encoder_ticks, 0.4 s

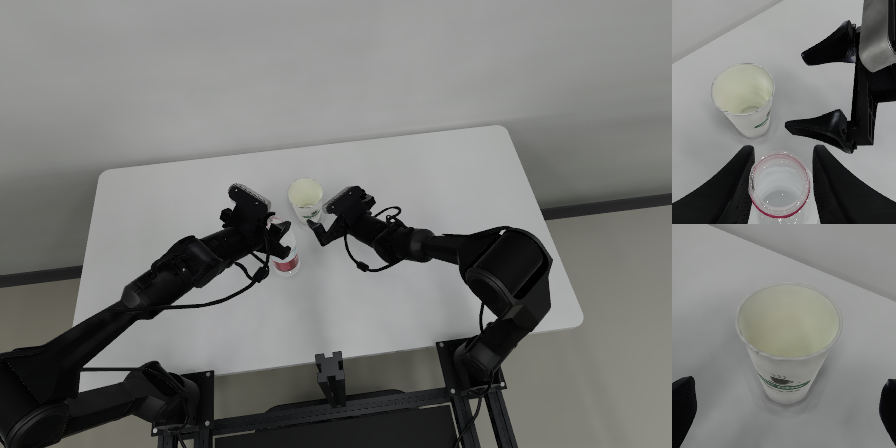R joints 37 98 -41 2 -21 -2, 347 -41 139, 69 52 -52, 60 -80 0, 98. L joints -46 70 -49 11 23 -12, 268 63 251, 59 -50 -64, -65 -76 -1, 29. Camera -108 -25 940, 46 -3 -89, -11 -99 -2
2473,3165,1580,2074,1808,2021,98,1529,2847,1486,2176,2307,1915,29

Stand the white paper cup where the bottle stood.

2473,3301,1468,2068,1788,2029,90,1529,2847,1486,2176,2307,1915,18
